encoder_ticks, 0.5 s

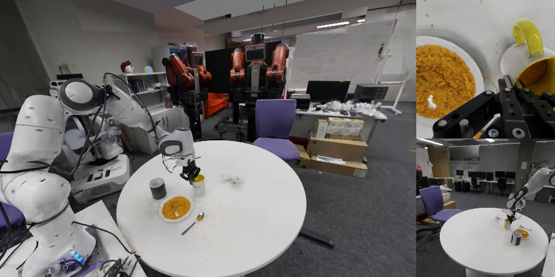R joints 26 31 -33 -123 27 146 82, 558 -85 91, -1 -3 -100, 95 -32 0, 5. Camera 129 -691 696, 64 65 -41, 69 -72 -8
2346,2398,1671,651,2352,3711,2987,5

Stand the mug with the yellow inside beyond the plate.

2335,2403,1688,656,2383,3719,2989,0
